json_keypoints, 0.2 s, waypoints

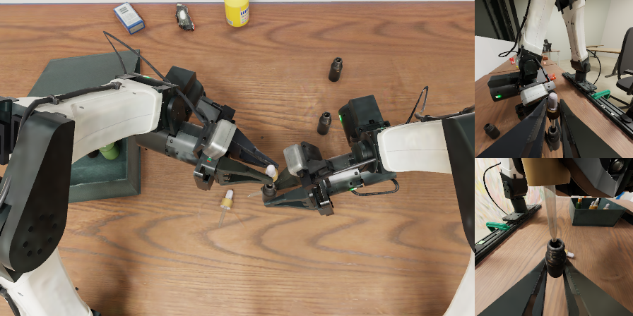R 246 -14 85, -22 93 -28, 97 22 -1, 22. L 243 -7 183, -32 -95 -5, -95 32 -5, 19. Camera 6 -4 711, 44 7 -90, 5 -100 -5
{"right": {"points": [271.8, -126.3, 119.3, 225.3, -18.9, 85.6, 266.1, -9.5, 85.3]}, "left": {"points": [281.3, 106.4, 189.2, 224.8, -1.0, 182.2, 261.4, -13.4, 184.3]}}

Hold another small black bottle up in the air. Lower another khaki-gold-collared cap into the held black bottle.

{"right": {"points": [271.8, -126.3, 119.2, 230.8, -17.6, 85.5, 260.4, -10.7, 85.3]}, "left": {"points": [282.5, 106.4, 180.9, 232.8, -3.3, 175.3, 255.6, -11.1, 176.1]}}
